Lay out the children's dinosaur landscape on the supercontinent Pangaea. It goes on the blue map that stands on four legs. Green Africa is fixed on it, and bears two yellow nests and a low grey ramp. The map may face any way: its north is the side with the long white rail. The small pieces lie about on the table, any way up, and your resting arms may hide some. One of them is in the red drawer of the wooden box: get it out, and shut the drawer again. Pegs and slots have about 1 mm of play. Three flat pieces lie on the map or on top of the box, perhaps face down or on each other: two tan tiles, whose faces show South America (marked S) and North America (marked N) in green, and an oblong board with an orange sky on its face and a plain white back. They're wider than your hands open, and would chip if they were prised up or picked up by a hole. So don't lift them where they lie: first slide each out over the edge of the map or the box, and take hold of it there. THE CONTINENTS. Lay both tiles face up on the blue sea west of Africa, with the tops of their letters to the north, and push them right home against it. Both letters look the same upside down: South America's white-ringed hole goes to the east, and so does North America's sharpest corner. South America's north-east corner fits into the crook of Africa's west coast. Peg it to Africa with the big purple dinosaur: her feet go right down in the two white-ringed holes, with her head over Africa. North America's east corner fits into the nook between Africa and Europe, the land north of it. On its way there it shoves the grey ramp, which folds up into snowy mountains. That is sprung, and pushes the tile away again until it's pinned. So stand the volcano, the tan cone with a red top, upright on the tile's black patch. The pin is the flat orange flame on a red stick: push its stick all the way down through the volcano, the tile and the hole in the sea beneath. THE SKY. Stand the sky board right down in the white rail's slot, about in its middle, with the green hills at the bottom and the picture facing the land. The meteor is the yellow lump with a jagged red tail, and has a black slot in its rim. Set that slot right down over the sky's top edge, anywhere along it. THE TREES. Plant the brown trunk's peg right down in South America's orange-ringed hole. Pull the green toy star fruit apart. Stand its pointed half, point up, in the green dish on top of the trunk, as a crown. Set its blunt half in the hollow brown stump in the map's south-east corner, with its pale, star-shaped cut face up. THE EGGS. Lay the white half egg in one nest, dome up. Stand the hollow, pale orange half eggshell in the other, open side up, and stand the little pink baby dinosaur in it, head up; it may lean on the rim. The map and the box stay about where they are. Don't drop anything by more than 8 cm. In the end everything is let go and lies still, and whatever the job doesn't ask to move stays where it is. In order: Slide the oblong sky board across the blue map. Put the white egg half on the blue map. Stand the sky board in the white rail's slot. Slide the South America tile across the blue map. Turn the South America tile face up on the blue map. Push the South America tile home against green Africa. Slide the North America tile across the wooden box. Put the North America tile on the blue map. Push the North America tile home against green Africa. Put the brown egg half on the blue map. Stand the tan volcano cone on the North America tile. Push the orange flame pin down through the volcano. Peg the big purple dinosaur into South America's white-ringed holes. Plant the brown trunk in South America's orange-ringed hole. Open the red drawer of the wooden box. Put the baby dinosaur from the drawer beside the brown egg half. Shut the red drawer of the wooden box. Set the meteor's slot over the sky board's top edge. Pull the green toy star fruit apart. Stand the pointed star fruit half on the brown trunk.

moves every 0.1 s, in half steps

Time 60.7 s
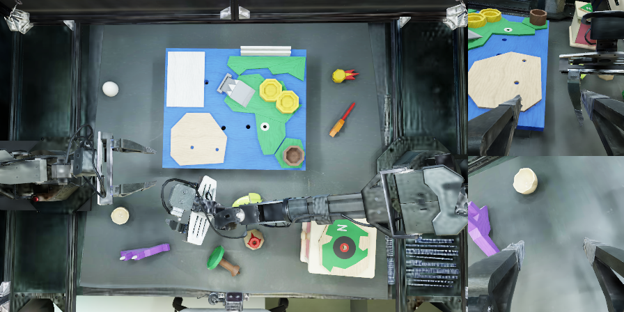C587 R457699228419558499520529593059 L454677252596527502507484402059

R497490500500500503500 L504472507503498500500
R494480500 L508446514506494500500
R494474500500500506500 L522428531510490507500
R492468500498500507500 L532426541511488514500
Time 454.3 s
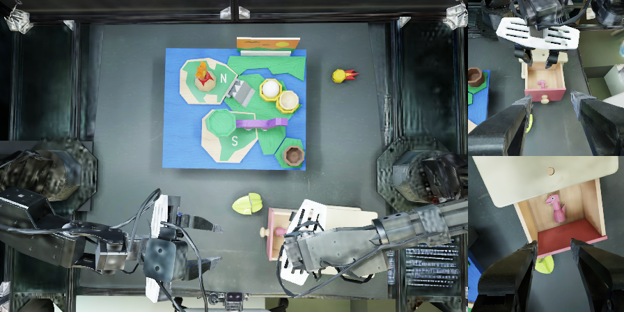C587 R531679215508599494471497404032 L492637219586550487492489401037

R519532473517460503500 L496492510499498496500
R513526482513470502500 L501498507
R509526492508482500500 L503504506
R504528499506490500500 L506508506501498501500
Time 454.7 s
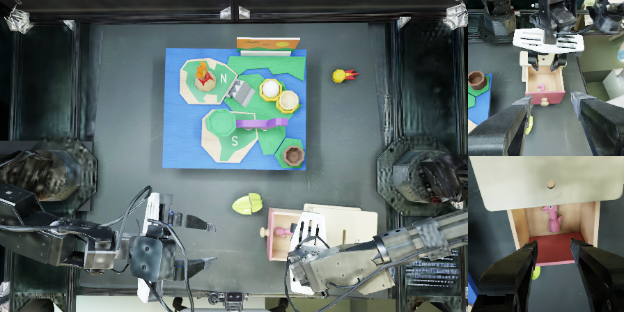C587 R533683212508600501485502401032 L491634220587548487492488401037

R504528501506494500500 L506508506
R503526500504494501500 L506510506501498501500
R504522499504494501500 L504512504
R504522499503494500500 L506512503
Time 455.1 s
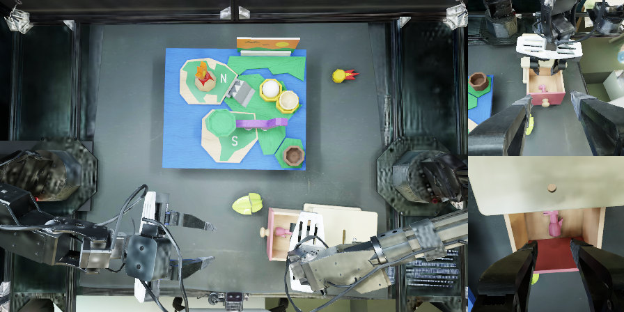C587 R533687212507600502487503401032 L490633220588547487492488401037

R504520499503494500500 L506510503499498501500
R504518501504494499500 L506512503
R504514501504494499500 L508514503
R503508500 L510516502
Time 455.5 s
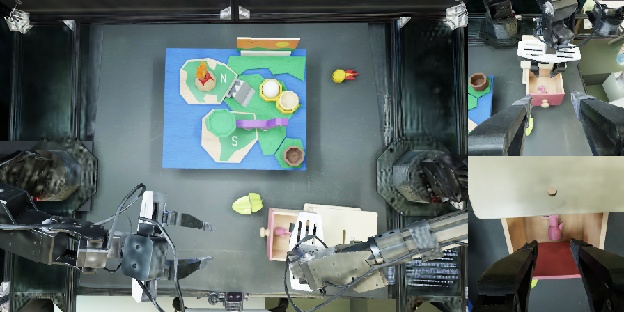C587 R533689212507600503489504401032 L489632220588546487492488401037

R503506500 L511516503
R503504500 L511516503
R503504503 L511516503
R503504503 L510516502
R501502501 L507510502
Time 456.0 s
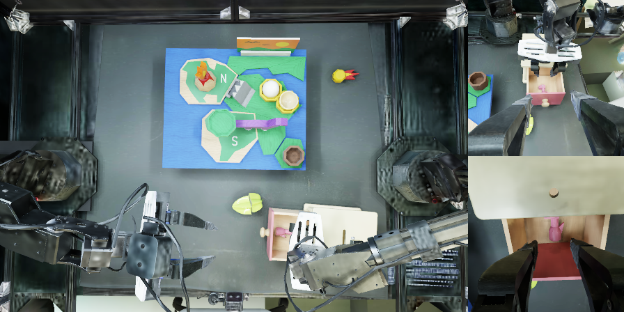C587 R534690212507600504490504401032 L490634220588547487492487401037

L504504501
hold
hold
hold
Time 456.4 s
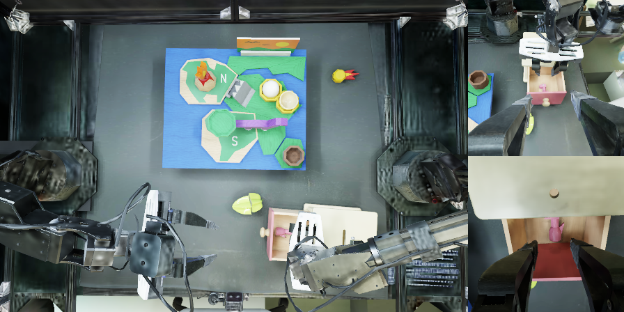C587 R534690212507600504490505401032 L491634221587547488493487401037

hold
R500516500497498500500
R501532499
R501542499496498499500
R499544499496498499500
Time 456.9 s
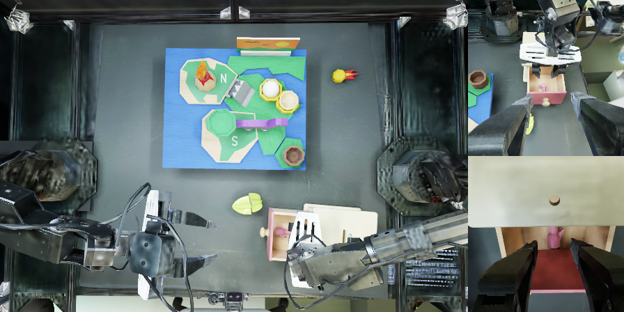C587 R534695211508600503493503400032 L491635221587547488493487401037

R497530500
R497528503
R499526504
R500528503
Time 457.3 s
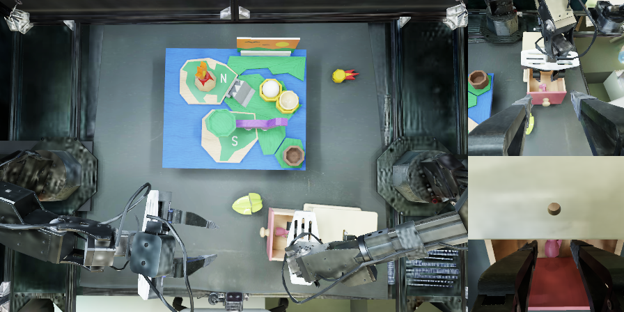C587 R534700211508600502494503400032 L491635221587547488493488401037

R499518504
R499516504
R499514504
R499518504
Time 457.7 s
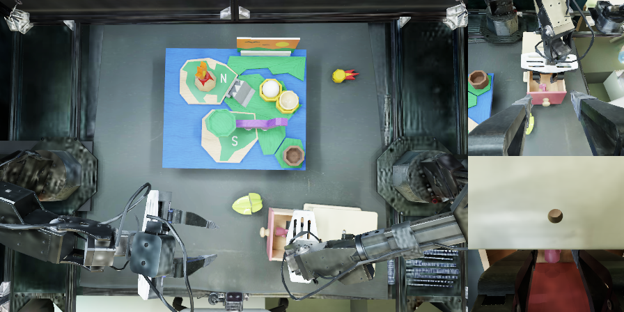C587 R534703211508600502494503400032 L491635221587547488493488401037

R499518504
R499518504
R499512504
R499508504
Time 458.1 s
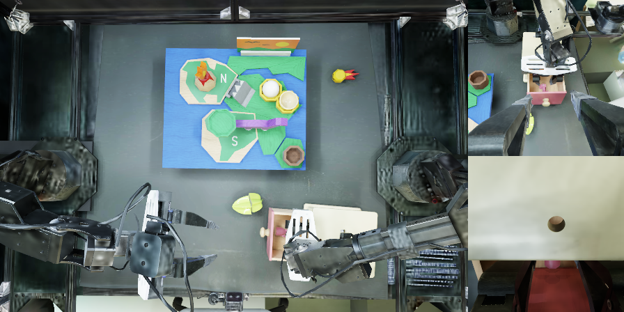C587 R534705211508600502494503400032 L491634221587547488493488401037

R499504504
R499502504
R499502504
R501502504
R499500504
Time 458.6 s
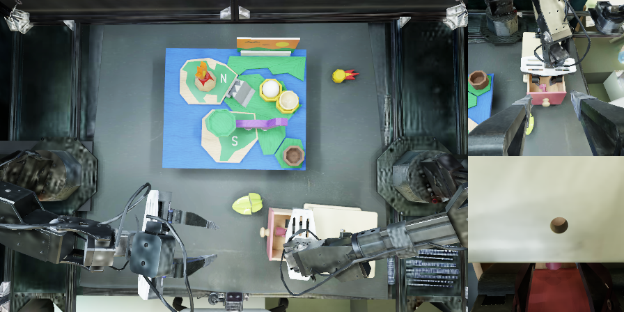C587 R534706211508600502494503400032 L491634221587547488493488401037

hold
hold
hold
hold
R499506499
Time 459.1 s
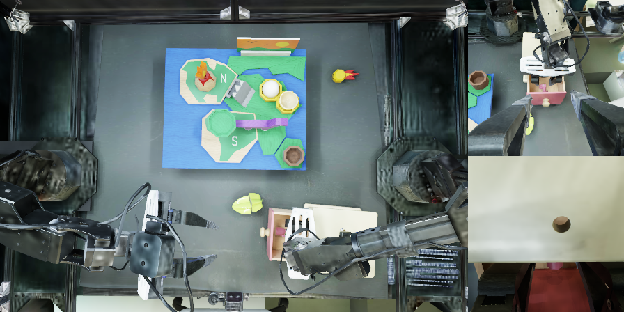C587 R534706211508600502493502400032 L491634221587547488493488401037

R500512500
R500514500
R500516500
R500516500
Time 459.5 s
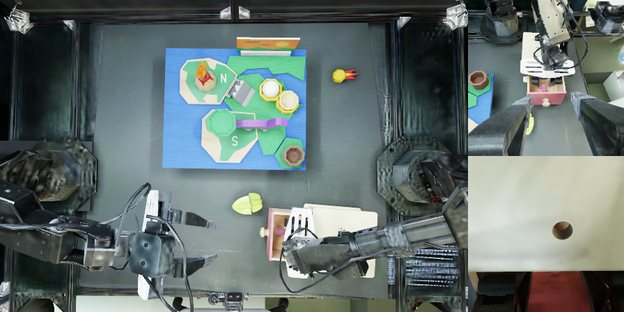C587 R534708211508600502493502400032 L491634221587547488493488401037

R500516500
R501516501
R501516501497500500500
R500516500
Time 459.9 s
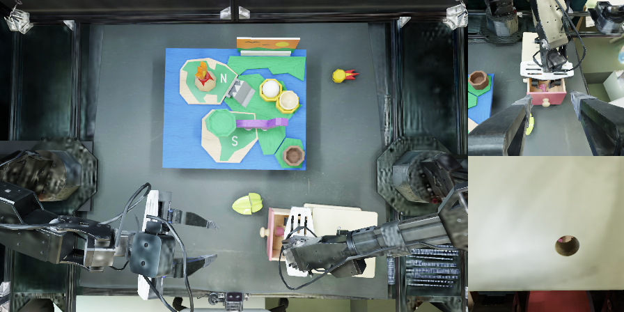C587 R534711211508600501493502400032 L491634221587547488493488401037

R500510500
R501506501
hold
hold
hold
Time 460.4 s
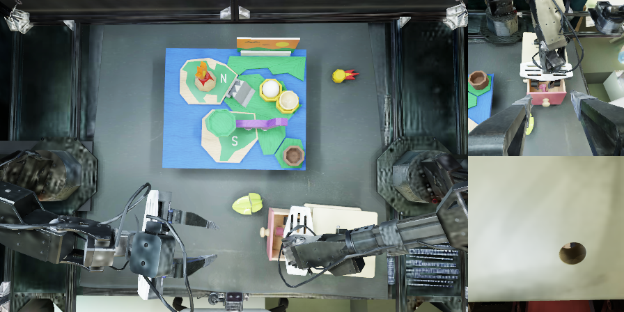C587 R534712212508600500493501400032 L491634221587547488493488401037

R503500500501500499478
R503500500501500499478
R500500500500500500486
R500500500500500500487
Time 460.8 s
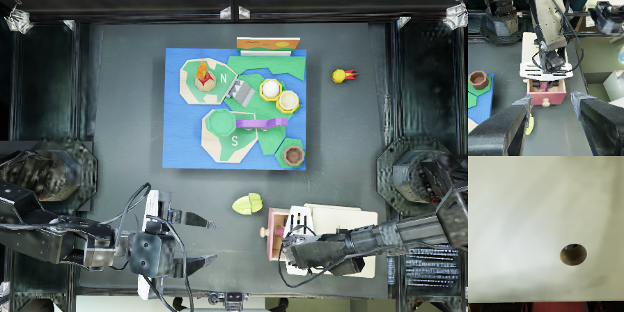C587 R534712212508600501493501400023 L491634221587547488493488401037

R500500500500500500487
hold
R500488500
R500476500
R499464499
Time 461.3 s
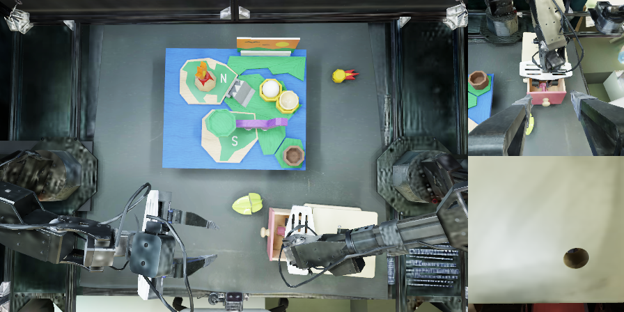C587 R535711212510599501493502400023 L491634221587547488493488401037

R493456496
R487446493498500507490
R486440494498500507490
R489428494497500506490
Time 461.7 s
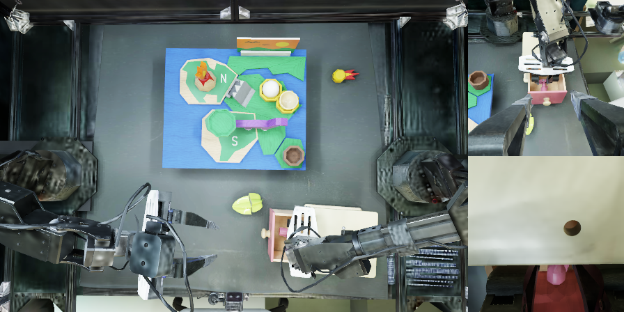C587 R536705213511599502494503400023 L491634221587547488493488401037

R487420493497502506490
R487416493497502506490
R487414493497502506490
R487414493497500506490
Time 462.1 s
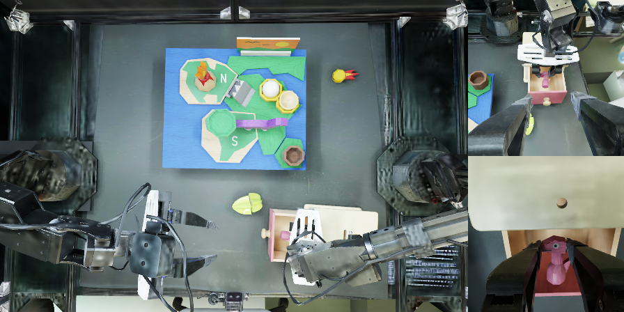C587 R535695212511599502493503400023 L491634221587547488493488401037

R489414494497500506490
R489438494498502507490
R489462494498502507490
R489478494497500506490
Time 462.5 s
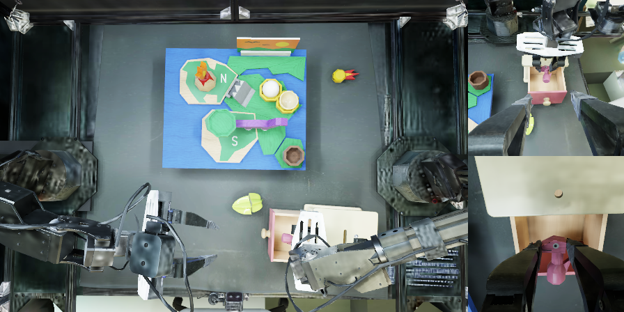C587 R535686212511599502493503400023 L491634221587547488493488401037

R489482494497500506490
R490482493497500506490
R490484493497500506490
R494488494
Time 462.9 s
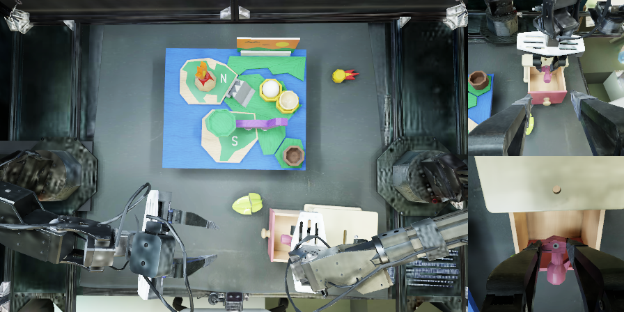C587 R534685212509600502493502400023 L491634221587547488493488401037

R496490496
R497494497
hold
hold
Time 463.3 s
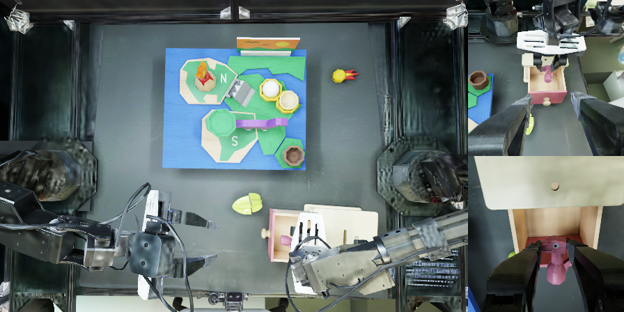C587 R534684212508600501493502400023 L491634221587547488493488401037

hold
R500472500
R500446500
R501418501499502499490
R506404506496504496490
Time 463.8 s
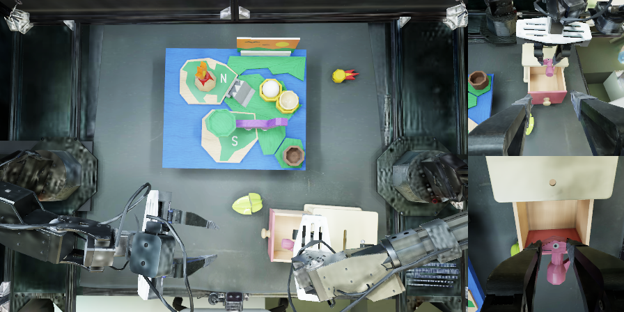C587 R534676211508600501493501400023 L491634221587547488493488401037

R518438516490514487490
R525474529483524480490
R528504531478530474490
R532516530475532474490
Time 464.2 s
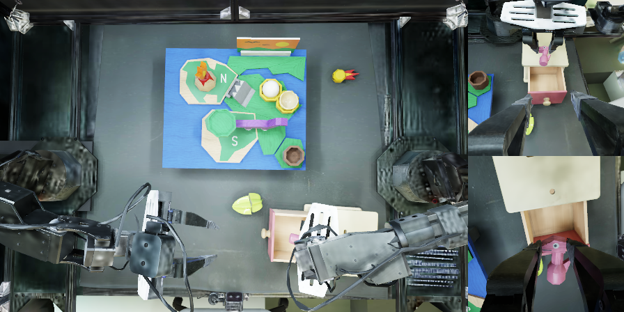C587 R537668215518598488479492403023 L491634221587547488493488401037

R536522523475532474490
R538522519475530474490
R535520516475530474490
R532518516473532476490
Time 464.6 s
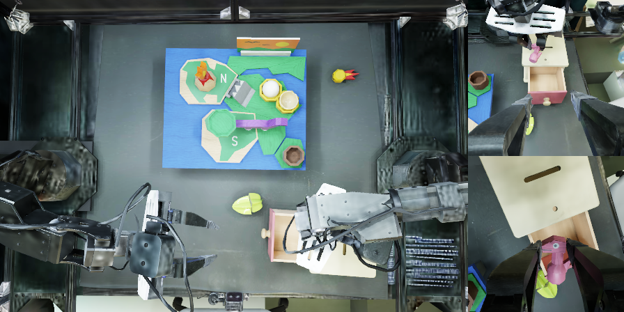C587 R542670218526592469461481410023 L491634221587547488493488401037

R531516512472534477490
R528514509472534477490
R521510507471534478490
R520508506469534480490
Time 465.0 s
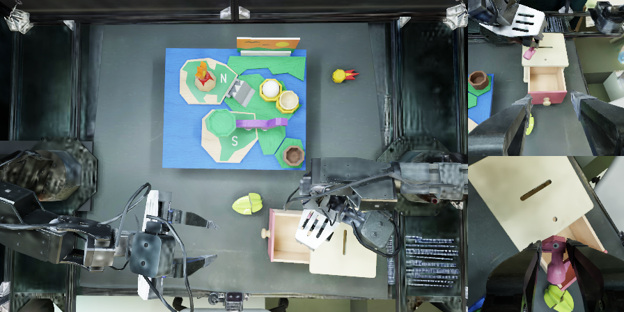C587 R545670220526582449442471424023 L491634221587547488493488401037

R514506506471534481490
R511504506471534481490
R504500507469536483490
R501498507468536484490
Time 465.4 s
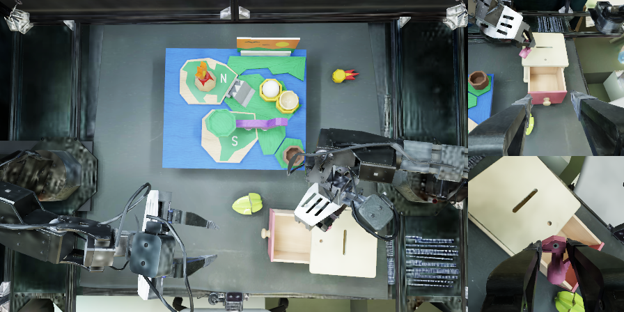C587 R546670222521571433428465440023 L491634221587547488493488401037

R497496511469536485490
R491494511468536487490
R489492514469538488490
R484492518468538490490
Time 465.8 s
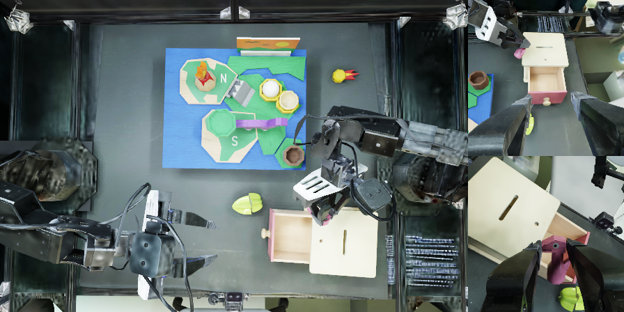C587 R543667224506556417415460467023 L491634221587547488493488401037

R481492521468538490490
R477490525469538491490
R474490531468538493490
R473490535468540493490
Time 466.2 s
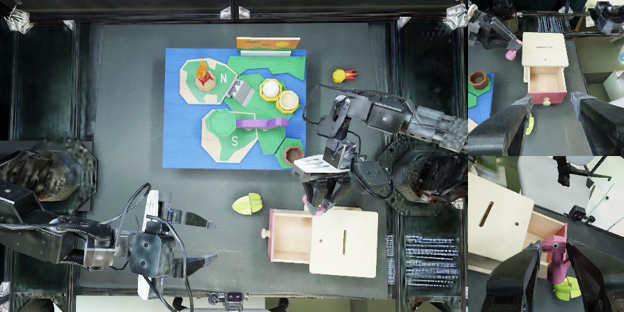C587 R539663230487542410410457493023 L491634221587547488493488401037

R471492542469540494490
R471492545469540494490
R471492551468540495490
R470492555468540495490
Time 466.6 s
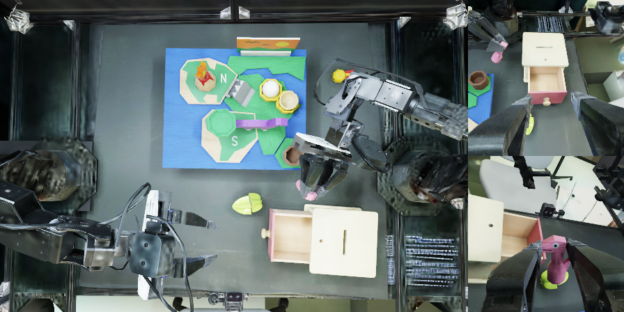C587 R534660237469529409411457517023 L491634221587547488493488401037

R469492563469540497490
R471492568470540498490
R474492573469542500490
R476494576469542500490
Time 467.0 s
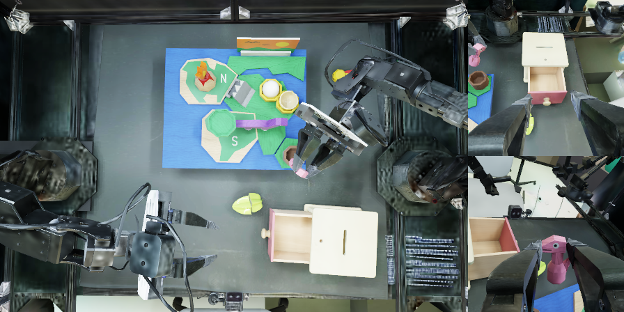C587 R529656248448515416419459543023 L491634221587547488493488401037

R481496580469542500490
R483498583469542500490
R489500586469540502490
R493502588469540502490
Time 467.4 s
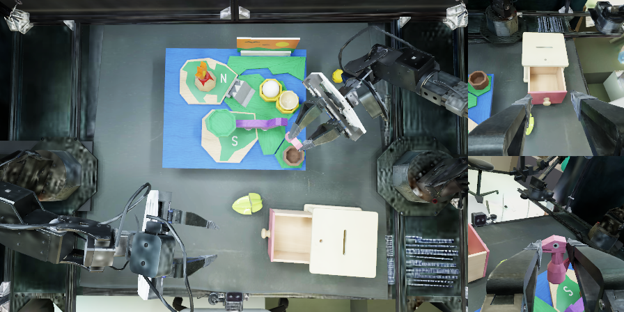C587 R526653262429501430434464566023 L491634221587547488493488401037

R498506561477528500490
R502508562479528501490
R505510571476530501490
R505512559477526500490
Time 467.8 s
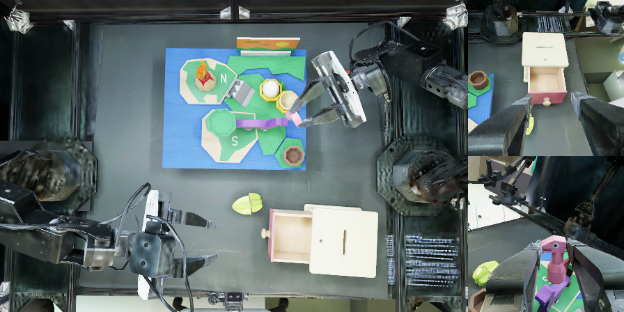C587 R525652274418492443448469580023 L491634221587547488493488401037

R509516564476528501490
R512518569473530501490
R512520561477524500490
R511544545475518497490
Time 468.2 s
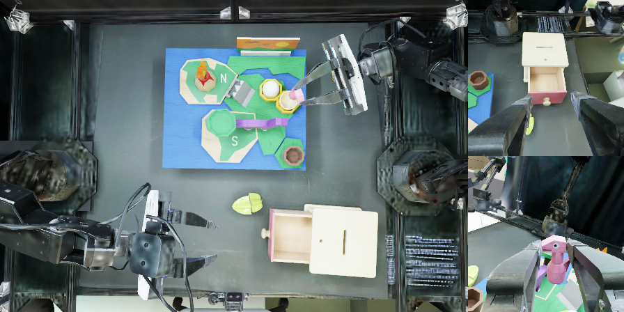C587 R527653286410485459463478590023 L491634221587547488493488401037

R508562528472510494490
R508568523470508493490
R508548514479506495490
R506544506486504497490
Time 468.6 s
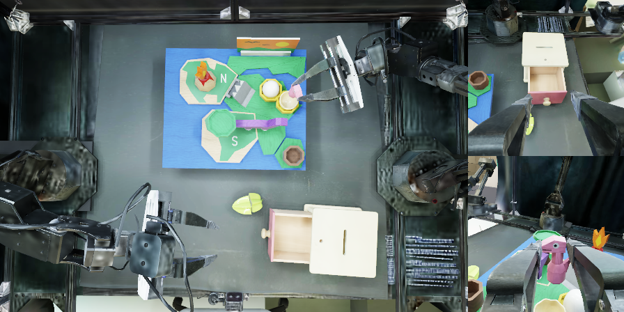C587 R527660290408483464465488593023 L491634221587547488493488401037

R506544500490502498490
R504544499492502497490
R506538497492502497490
R504534496492502497490
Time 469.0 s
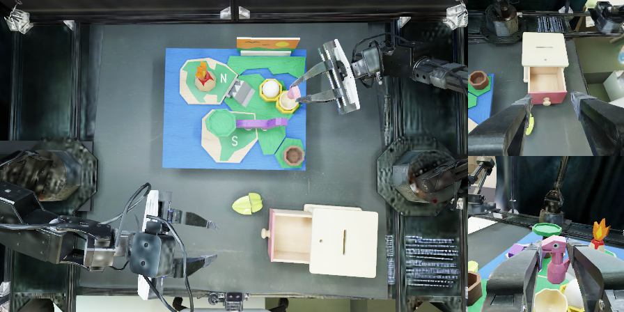C587 R527665290408482465466490593023 L491634221587547488493488401037

R506534494493500498490
R506534494494500497490
R506532494494500497490
R506528494493500496490
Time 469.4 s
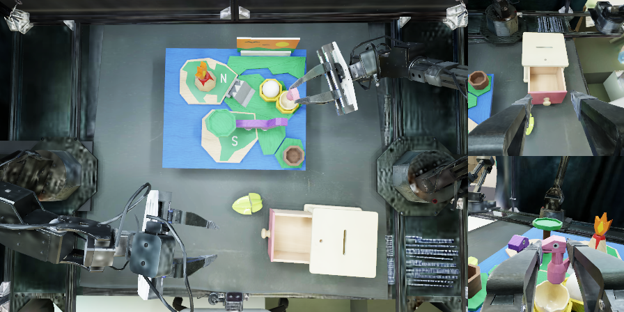C587 R527668290408482464466490593023 L491634221587547488493488401037

R506522494492502497490
R506518494493502498490
R504514496493502498490
R506514494494500497490
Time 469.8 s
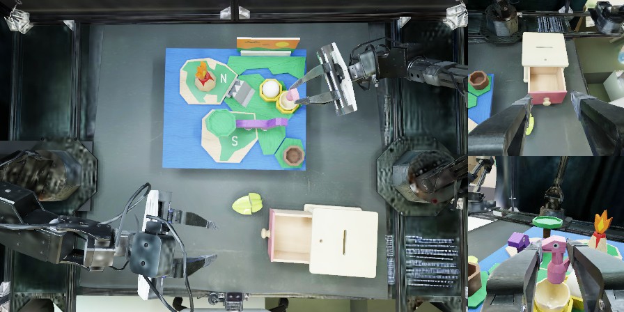C587 R527669290408482465466490594023 L491634221587547488493488401037

R506514494494500497490
R506514494494500497490
R504510496
R504506499
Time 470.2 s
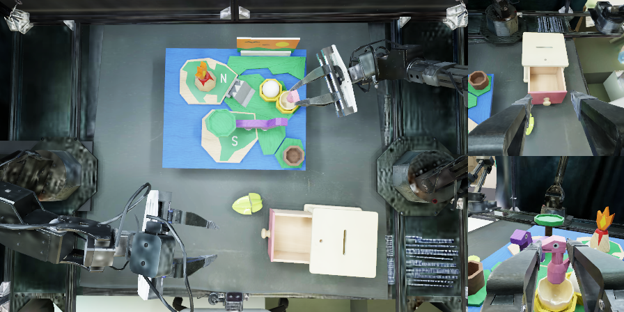C587 R528670290408482465466493594023 L491634221587547488493488401037

hold
hold
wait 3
R494504500500500497490
R491508503500500494490
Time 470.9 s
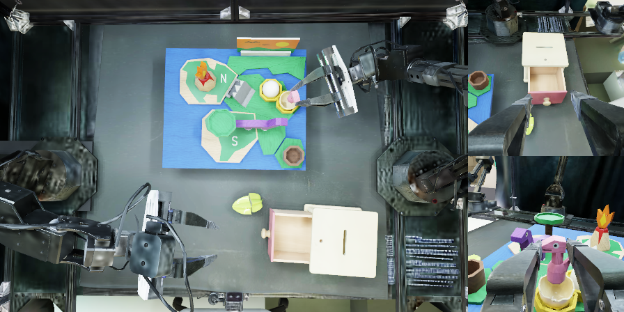C587 R528671290408483465466493594023 L491634221587547488493488401037

R491512503
R493514501
R494512500
R496514499
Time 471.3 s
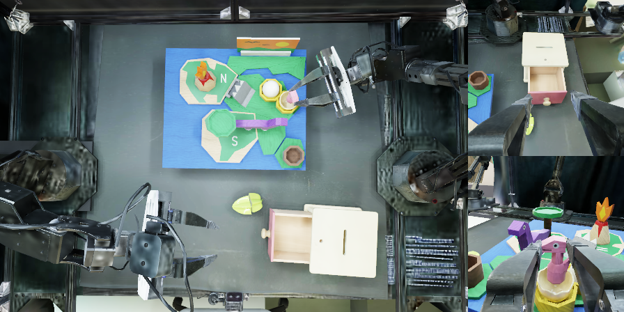C587 R528674290407485466467495594023 L491634221587547488493488401037

R496514499
R496510499
R496510499
R496512499
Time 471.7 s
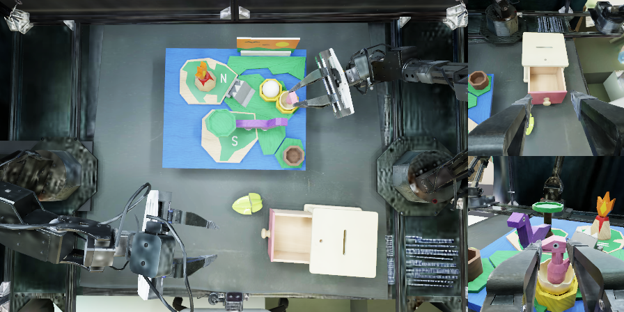C587 R528676290407485466467495594023 L491634221587547488493488401037

R496512499
R496510499
R496512499
R494510500
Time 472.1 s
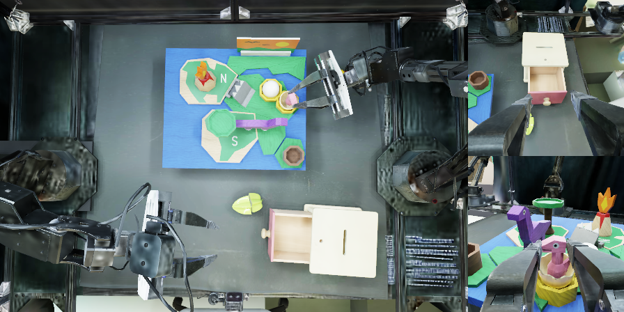C587 R528678290407484466467495594023 L491634221587547488493488401037

R496512501
R500500500500500500490
R500500500
hold
hold
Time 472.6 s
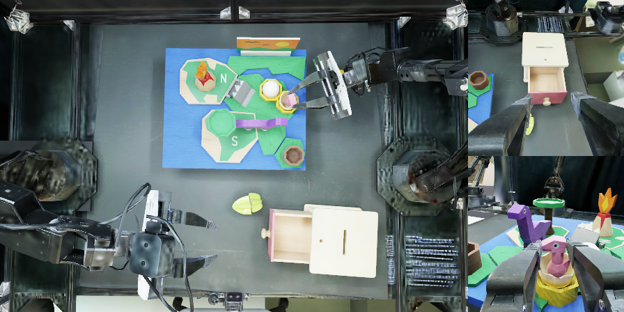C587 R527679290407483466466494594023 L491634221587547488493488401037

R500500500501500499514
R500500500501500499513
R500498500500500500510
hold
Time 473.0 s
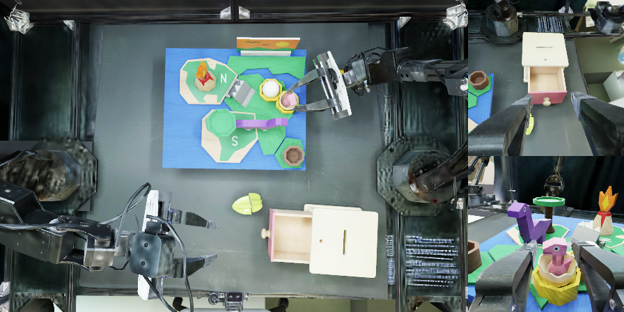C587 R527679290407484466466494594034 L491634221587547488493488401037

hold
hold
R517488506
R530482510
R528482512
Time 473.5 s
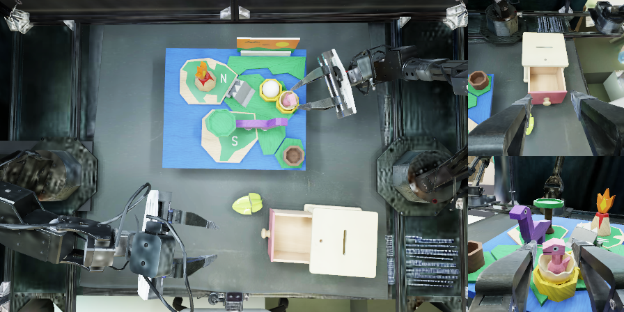C587 R530678291407484466467494594034 L491634221587547488493488401037

R525484509
R523484506
R521486505
R520488506
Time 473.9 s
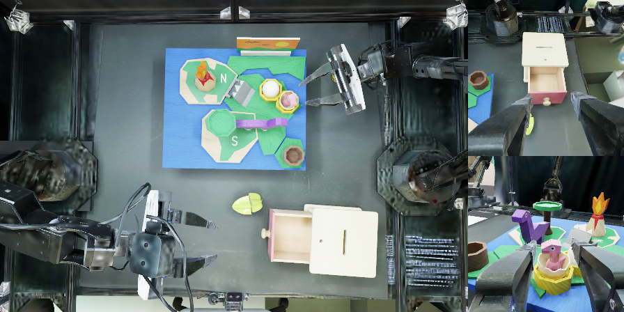C587 R534675292407484466467494594034 L491634221587547488493488401037

R517490503
R516490502
R514490503
R515490504
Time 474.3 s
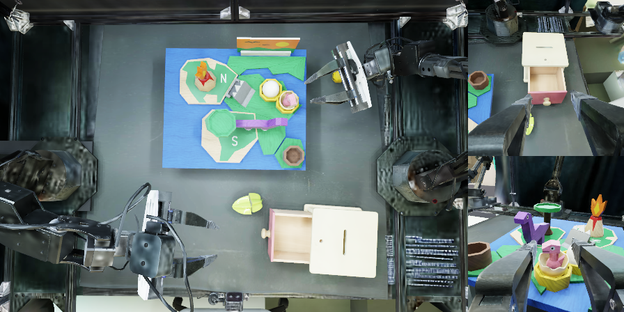C587 R536674293407484466467494594034 L491634221587547488493488401037

R511494503
R506496500
R501498499
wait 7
L511526494503500506500
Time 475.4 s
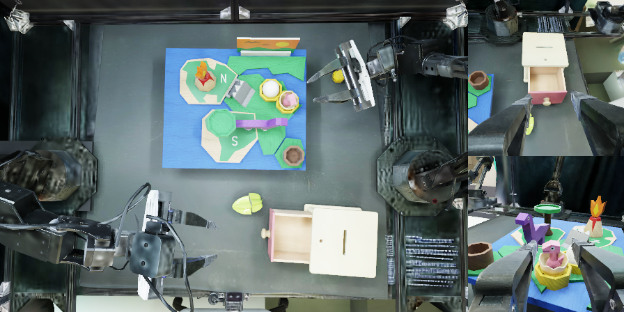C587 R538673294407484466467494594034 L491635221587547488493488401037

L523552489505502514500
L527572485507502518500
L529574483505502520500
L529574483505502520500
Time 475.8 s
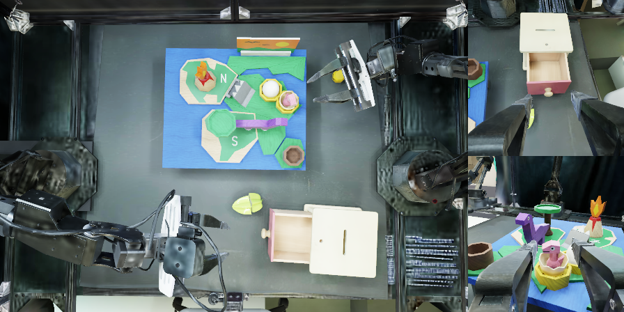C587 R538673294407484466467495594034 L496647218581557489493491401037

L519548488504500513500
L517548489504500513505
L517558486504502516505
L520572483505502520500
